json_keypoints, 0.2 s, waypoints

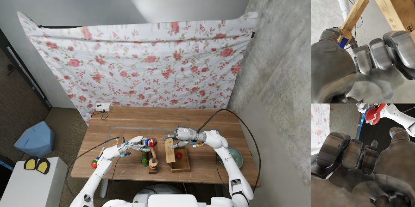R 379 -13 436, -8 76 -64, -49 -59 -64, 36, tips -60 -139 235, -57 -186 235, -29 -144 135, -8 -146 131, 11 -151 124. L 398 89 335, -53 -84 -10, 85 -51 -13, 20, tips -66 151 222, -66 180 222, -32 151 125, -12 153 123, 9 160 116. Camera -103 62 1332, 67 0 -75, 0 -100 0
{"right": {"points": [388.5, -104.5, 513.1, 392.8, 3.6, 454.0, 365.4, -29.8, 417.8], "thumb": [-59.9, -139.5, 234.9], "index": [-56.8, -185.6, 235.5], "middle": [-29.0, -143.6, 134.6], "ring": [-7.7, -146.1, 130.6], "little": [11.2, -151.4, 124.0]}, "left": {"points": [461.4, 190.5, 347.8, 415.0, 79.1, 332.7, 381.1, 99.6, 338.0], "thumb": [-65.5, 151.0, 221.8], "index": [-65.8, 179.8, 222.3], "middle": [-31.8, 150.9, 125.5], "ring": [-11.9, 153.3, 122.9], "little": [8.8, 160.2, 115.9]}}

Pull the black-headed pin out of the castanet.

{"right": {"points": [388.2, -104.6, 513.1, 392.5, 3.3, 453.9, 365.5, -29.6, 418.1], "middle": [-29.0, -143.7, 134.5], "ring": [-7.6, -146.0, 130.7]}, "left": {"points": [450.0, 177.6, 344.3, 393.2, 71.6, 351.3, 376.6, 82.5, 353.8]}}
